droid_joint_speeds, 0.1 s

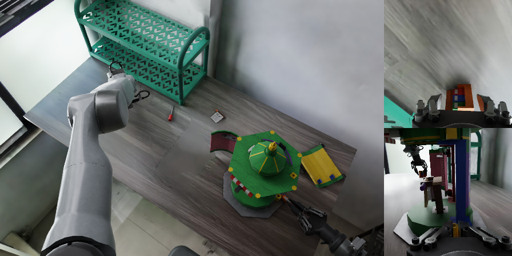R joints -30 48 -37 61 49 27 -45, 509 -44 64, 30 93 -21, 95 -31 0, 12. L joints 161 50 -40 -33 -11 -15 14, 551 724 25, 27 42 -87, -84 54 0, 63. Camera 62 53 1073, 43 28 -86, 54 -84 0

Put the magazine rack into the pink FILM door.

[0.00, 0.00, 0.00, 0.00, 0.00, 0.00, 0.00, 0.87, 0.20, 0.04, -0.06, 0.28, -0.06, -0.12, 0.00, 0.29]
